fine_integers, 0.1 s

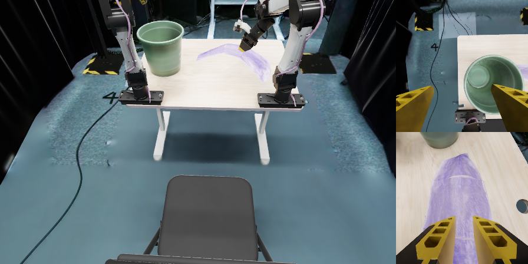R 274 -143 748, 11 58 -81, 98 -22 -2, 25. L 282 357 954, 47 -1 -88, 1 -100 1, 94. Camera -835 -10 1383, 66 5 -75, 6 -100 -2
27418,-14288,74766,-20747,-16532,-6611,2486,28236,35743,95423,30343,141,7615,9440

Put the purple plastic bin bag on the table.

27471,-15071,70994,-21054,-16647,-6350,0,28238,35742,95429,30341,141,7619,9440
